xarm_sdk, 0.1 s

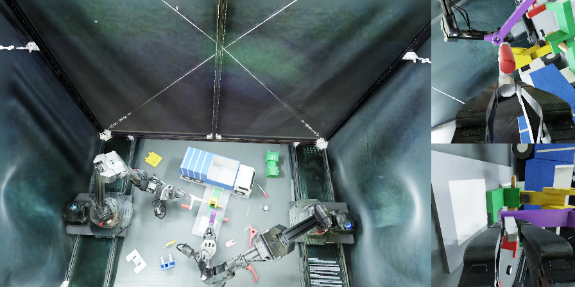R -44 2 61, 93 0 -36, 36 -8 93, 12. L 69 97 135, -27 -96 1, 41 -13 -90, 20. Camera -218 11 1257, 44 -2 -90, 3 -100 3
right.set_servo_cartesian([-44.5, 1.7, 61.1, 111.2, -4.3, 88.2])
right.set_gripper_position(156)
left.set_servo_cartesian([69.4, 97.3, 134.5, -89.1, 25.4, 165.0])
left.set_gripper_position(266)

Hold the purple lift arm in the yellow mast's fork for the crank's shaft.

right.set_servo_cartesian([-41.8, 11.4, 67.3, 110.1, -5.8, 88.8])
right.set_gripper_position(0)
left.set_servo_cartesian([69.6, 97.1, 134.7, -89.1, 25.4, 165.0])
left.set_gripper_position(0)
